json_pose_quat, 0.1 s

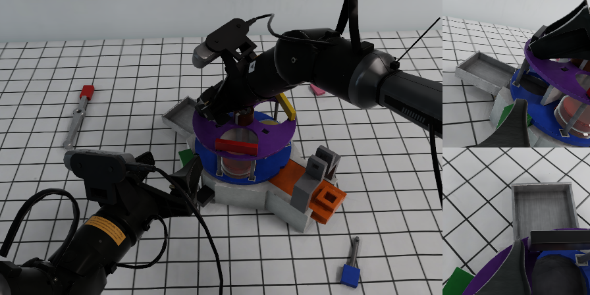R 489 60 135, 46 53 -71, 74 -67 -2, 73. L 344 122 153, 88 -42 -20, -36 -88 30, 73. Camera 17 48 581, 64 1 -77, -1 -100 -2
{"right": {"position": [0.489, 0.060, 0.135], "rotation": [0.162, -0.846, -0.373, -0.344], "gripper": 0.073}, "left": {"position": [0.344, 0.122, 0.153], "rotation": [0.234, 0.772, -0.052, 0.588], "gripper": 0.073}}

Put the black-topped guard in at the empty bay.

{"right": {"position": [0.484, 0.054, 0.143], "rotation": [0.162, -0.845, -0.373, -0.346]}, "left": {"position": [0.351, 0.121, 0.147], "rotation": [0.225, 0.776, -0.064, 0.586], "gripper": 0.067}}
